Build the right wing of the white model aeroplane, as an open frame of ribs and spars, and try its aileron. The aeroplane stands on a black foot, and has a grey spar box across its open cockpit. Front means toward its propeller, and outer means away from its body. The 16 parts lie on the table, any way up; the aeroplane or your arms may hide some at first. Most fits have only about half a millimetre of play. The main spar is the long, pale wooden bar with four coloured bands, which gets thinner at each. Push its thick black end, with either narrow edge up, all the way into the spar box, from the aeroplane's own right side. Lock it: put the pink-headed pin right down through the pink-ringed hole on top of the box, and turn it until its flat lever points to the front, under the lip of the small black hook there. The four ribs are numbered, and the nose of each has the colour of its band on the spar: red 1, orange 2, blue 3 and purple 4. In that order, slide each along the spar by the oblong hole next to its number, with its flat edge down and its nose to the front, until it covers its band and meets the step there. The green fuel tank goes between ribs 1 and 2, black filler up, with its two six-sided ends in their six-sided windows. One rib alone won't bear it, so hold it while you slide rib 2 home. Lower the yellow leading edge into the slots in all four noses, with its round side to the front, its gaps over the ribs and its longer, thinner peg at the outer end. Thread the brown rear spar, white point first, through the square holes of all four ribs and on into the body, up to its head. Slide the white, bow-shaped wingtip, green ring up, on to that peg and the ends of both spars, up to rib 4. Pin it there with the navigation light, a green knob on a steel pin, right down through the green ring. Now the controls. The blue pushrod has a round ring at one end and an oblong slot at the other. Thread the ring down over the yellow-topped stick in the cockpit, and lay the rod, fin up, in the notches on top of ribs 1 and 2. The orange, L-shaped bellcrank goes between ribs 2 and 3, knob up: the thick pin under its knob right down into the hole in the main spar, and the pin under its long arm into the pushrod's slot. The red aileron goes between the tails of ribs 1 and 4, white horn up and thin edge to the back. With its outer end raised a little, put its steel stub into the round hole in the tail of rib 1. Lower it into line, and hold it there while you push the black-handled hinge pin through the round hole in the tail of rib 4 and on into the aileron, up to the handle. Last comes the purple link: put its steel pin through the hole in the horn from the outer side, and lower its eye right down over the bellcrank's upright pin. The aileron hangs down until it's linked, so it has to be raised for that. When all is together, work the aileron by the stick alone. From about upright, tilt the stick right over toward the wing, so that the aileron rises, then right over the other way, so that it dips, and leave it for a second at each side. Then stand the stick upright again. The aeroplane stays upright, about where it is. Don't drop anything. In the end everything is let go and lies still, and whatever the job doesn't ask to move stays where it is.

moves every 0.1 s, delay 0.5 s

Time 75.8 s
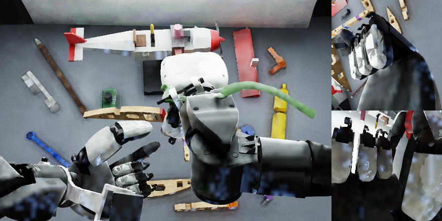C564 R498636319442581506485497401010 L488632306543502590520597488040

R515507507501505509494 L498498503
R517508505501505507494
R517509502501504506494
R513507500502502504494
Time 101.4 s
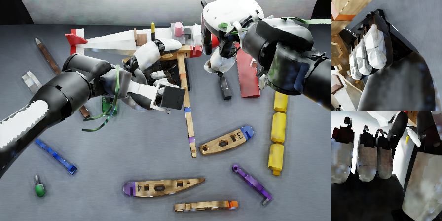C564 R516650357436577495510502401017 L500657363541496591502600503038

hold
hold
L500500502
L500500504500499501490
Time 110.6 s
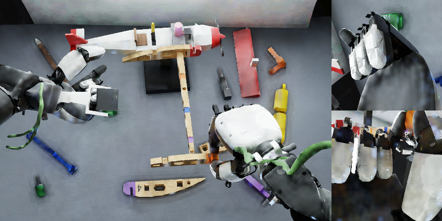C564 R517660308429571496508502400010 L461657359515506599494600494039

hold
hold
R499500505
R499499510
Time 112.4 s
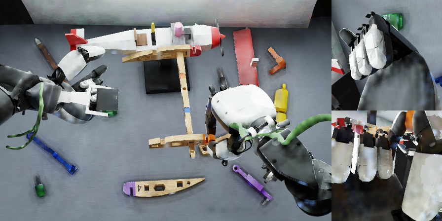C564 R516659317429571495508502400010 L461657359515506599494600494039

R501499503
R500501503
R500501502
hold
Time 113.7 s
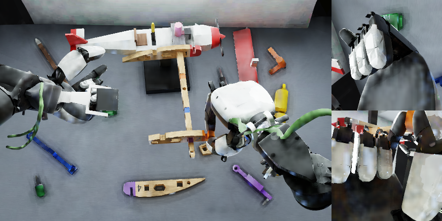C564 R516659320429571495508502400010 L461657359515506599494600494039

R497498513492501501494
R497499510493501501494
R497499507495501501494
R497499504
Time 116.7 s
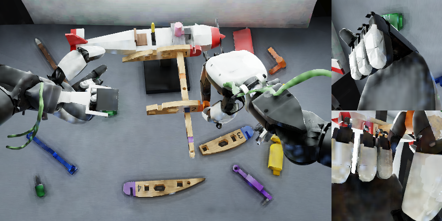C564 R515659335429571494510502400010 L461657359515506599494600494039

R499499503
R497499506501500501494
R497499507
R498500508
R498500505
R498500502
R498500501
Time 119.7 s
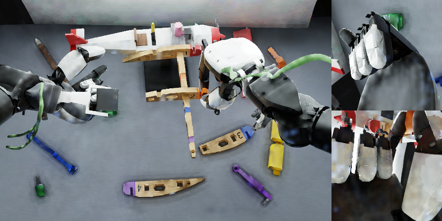C564 R515659342429570495510503401010 L461657359515506599494600494039

hold
hold
hold
L501496498497497496486
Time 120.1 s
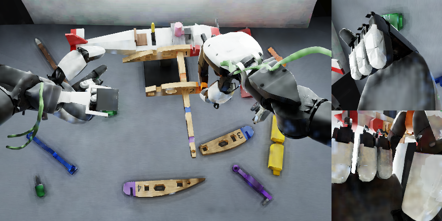C564 R514659345429570495510503401010 L461657359515506599494600494039

L501492496494495491486
L499489496490491487491
L495487497487488484500
L495488495484486480500
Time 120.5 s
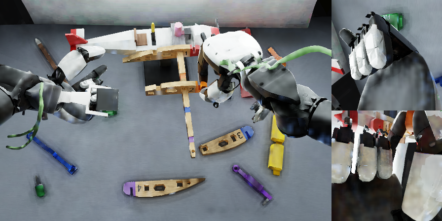C564 R514659345429570495510503401010 L461657359515506599494600494039

L497491492482485478500
L496495492482484477500
L496498492481484477500
L497502492481484477500
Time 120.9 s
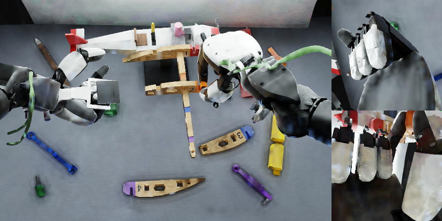C564 R514659345429570495510503401010 L463655357508516598509598483030

L498505492481484477500
L498508492481484477500
L499509492481484477500
L499513492481484477500
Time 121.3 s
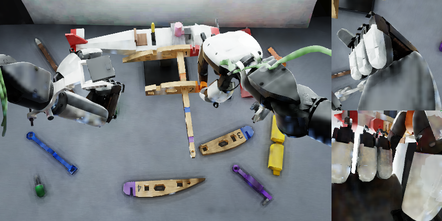C564 R514659345429570495510503401010 L464651354497539592544583466030

L500516492481484476500
L501519492483487480500
L501519493486489483500
L502516495489492487500
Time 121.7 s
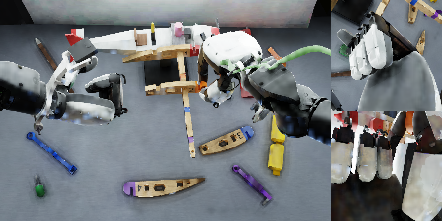C564 R514659345429570495510503401010 L463653350495564577575553461030

L502515496491494490500
L502511497494495493500
L501510497495496495500
L501506498497498497500
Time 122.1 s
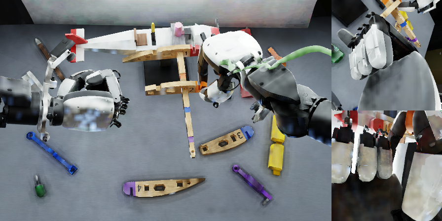C564 R514659345429570495510503401010 L463659348503581559594518470030

L500503499
hold
hold
hold
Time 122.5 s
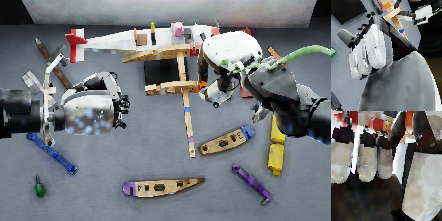C564 R514659345429570495510503401010 L463664346510586550597502478030

L500508501
L501516503
L502522503
L504522502
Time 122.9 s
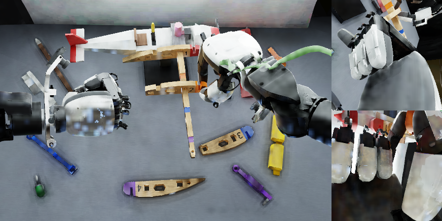C564 R514659345429570495510503401010 L463665346511586549598500479030

L505518501
L504514501
L503510501
L502508501
L502505501
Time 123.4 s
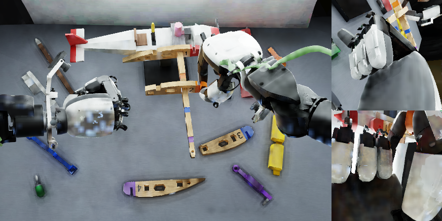C564 R514659345429570495510503401010 L462670347510587549598500479030

L501502501
hold
hold
L500500500500500500472
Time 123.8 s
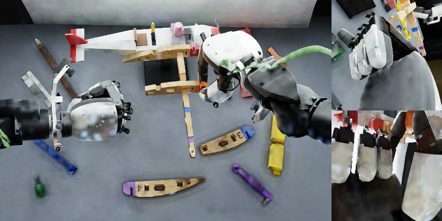C564 R514659345429570495510503401010 L463675348510587549598500479030

L501500500500500500472
L501500499500500500485
L500500500500500500490
L499499500500500500490
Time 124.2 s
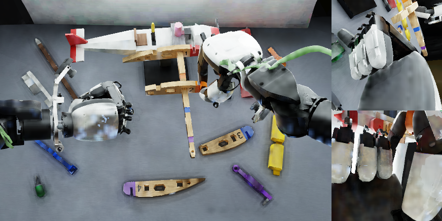C564 R514659345429570495510503401010 L464676348511587549598500479029

L499500500500500500490
hold
L500489500
L500478500
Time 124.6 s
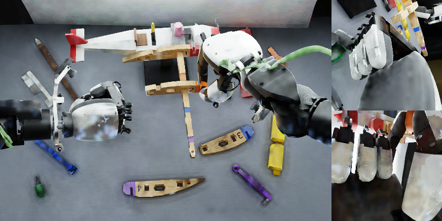C564 R514659345429570495510503401010 L464676348511587549598500479014

L501464501501500499490
L501454503
L508445505503499496490
L515439506504499494490
L526443506503499495490
L533450506503499497490
L541463506503499500490
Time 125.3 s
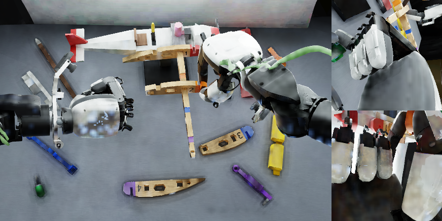C564 R514659345429570495510503401010 L465668347511587548598500478014

L547473506503500502490
L546488505501500503490
L544498505499499503490
L532509504
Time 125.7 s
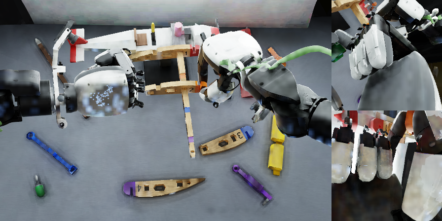C564 R514659345429570495510503401010 L473647350516585550598494480014

L522515504499499501490
L512517502
L505516502
L502509501
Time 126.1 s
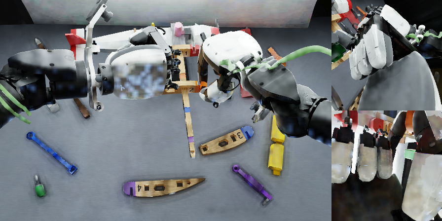C564 R514659345429570495510503401010 L488639353512585551598497483014

L501503500
hold
hold
hold
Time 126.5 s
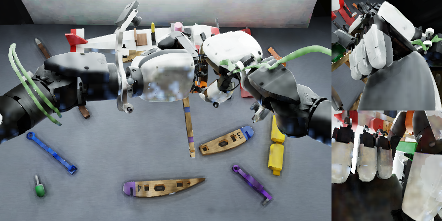C564 R514659345429570495510503401010 L497644353511586550598498482014

L501506501
L500513501500500498490
L500516501
L500516500
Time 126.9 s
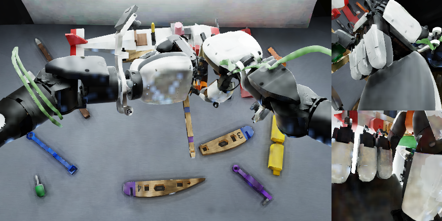C564 R514659345429570495510503401010 L496646354510586550599498483014

L502509501
L502505502
L501502502
hold
hold
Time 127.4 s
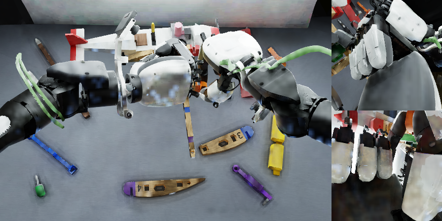C564 R514659345429570495510503401010 L496650354511586551599497484014

hold
hold
L500500502
L500500503
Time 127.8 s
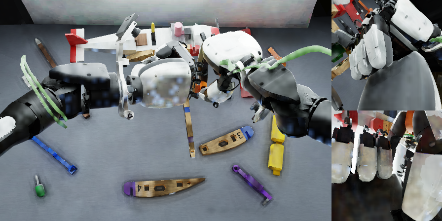C564 R514659345429570495510503401010 L496652355511586550599497484014

L500500503
L500500502
L500500502
L500500502
L500499502
L500499503
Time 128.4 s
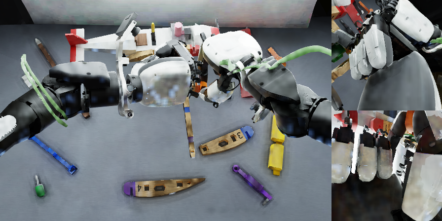C564 R514659345429570495510503401010 L496652355511586550599497484014

L500499503
L500499503
L500500502
hold
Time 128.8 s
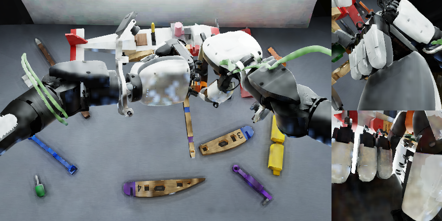C564 R514659345429570495510503401010 L496652356512586550599496483014

hold
hold
hold
R500500505501499500495
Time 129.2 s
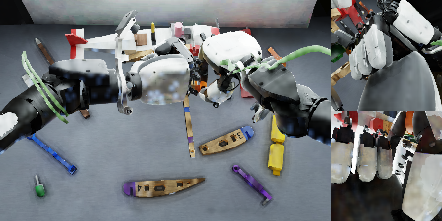C564 R514659345429570495510503401010 L496652356512586550598496483014

R499499509501498499495
R499500507
R499500503
hold
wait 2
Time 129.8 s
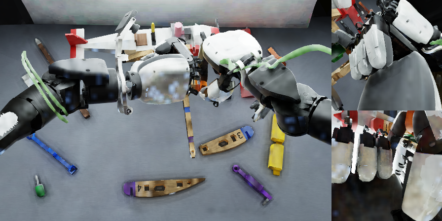C564 R514659346429570494511503401010 L496652356512586550598496483014

hold
L500500501
hold
hold
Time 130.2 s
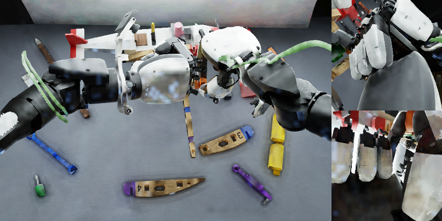C564 R514659347430571494512503401010 L496652357512586550598496483014

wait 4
R500500504
R500500509
R499499507
R499499503
hold
hold
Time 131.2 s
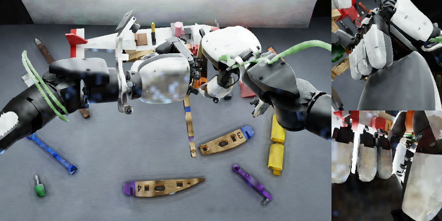C564 R514659348430571494512504401010 L496652357512586550598496483014

L501500499
L503501498
L503501498
L502501498
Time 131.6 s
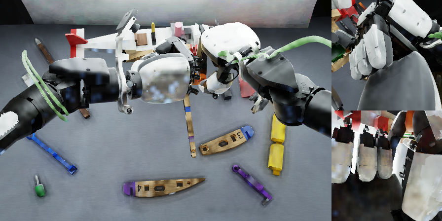C564 R514659350430571494512504401010 L496652357512586550598496483014

L502501498
L502501498
L502501498
L502501498
L502501498
